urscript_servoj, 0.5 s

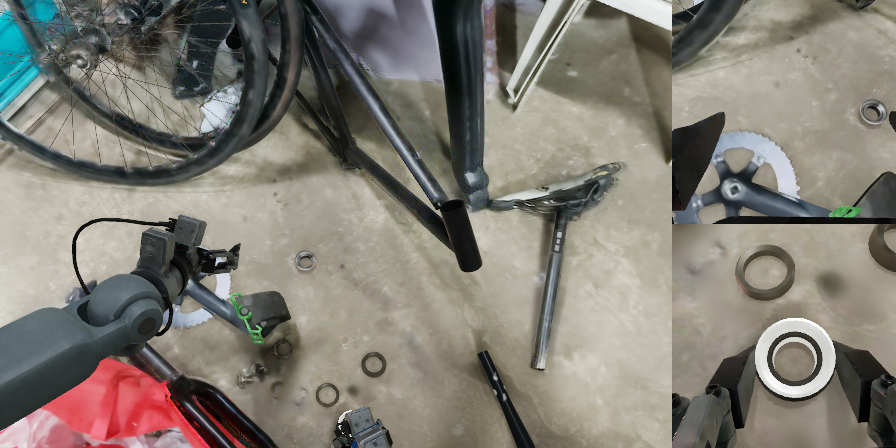R joints -81 72 -2 87 11 -25 7, 307 -63 16, 53 26 -81, 44 -90 0, 49. L joints 27 -39 41 -92 -74 15 -27, 585 194 220, 72 -19 -67, -26 -97 0, 101. Camera 100 -45 1196, 47 2 -88, 4 -100 0
servoj([-1.4156, 1.2564, -0.0314, 1.5269, 0.1878, -0.4294, 0.1195]) # right
rq_move(133) # right
servoj([0.4639, -0.6813, 0.7156, -1.6012, -1.2829, 0.2551, -0.4655]) # left
rq_move(2) # left

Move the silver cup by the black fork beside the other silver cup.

servoj([-1.4104, 1.2454, -0.0112, 1.6606, 0.2168, -0.5637, 0.1367]) # right
rq_move(244) # right
servoj([0.4634, -0.6813, 0.7172, -1.6035, -1.2828, 0.2570, -0.4668]) # left
rq_move(0) # left
